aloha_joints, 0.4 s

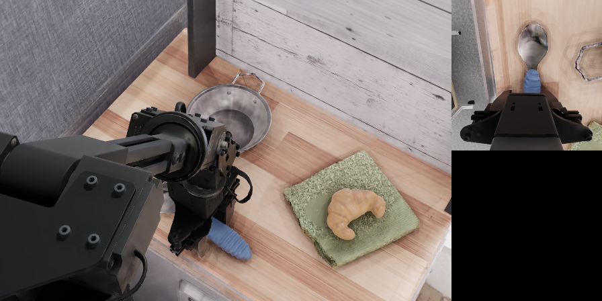R joints 17 4 46 3 42 -75, 214 62 15, -1 -2 -100, 100 -2 -1, 38. Camera -12 -121 599, 45 32 -83, 58 -82 0
[0.305, 0.063, 0.803, 0.046, 0.739, -1.309, 0.67]

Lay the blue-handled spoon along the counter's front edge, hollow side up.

[0.303, -0.149, 0.676, 0.027, 1.052, -1.291, 0.67]
